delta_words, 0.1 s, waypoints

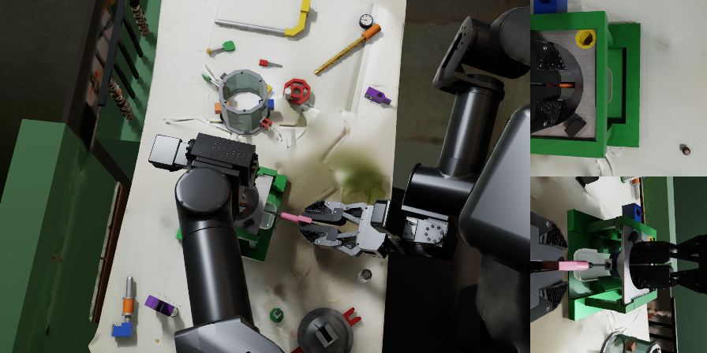R 81 1050 233, -86 45 24, 27 1 96, 10. L -56 1027 271, 3 100 -1, 26 0 97, 3. Camera 1105, 0 96 30, 100 0 0

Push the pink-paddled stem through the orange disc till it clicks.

R left 5 away 1 tipaway 0 close 10 L up 1 tipleft 1 close 3
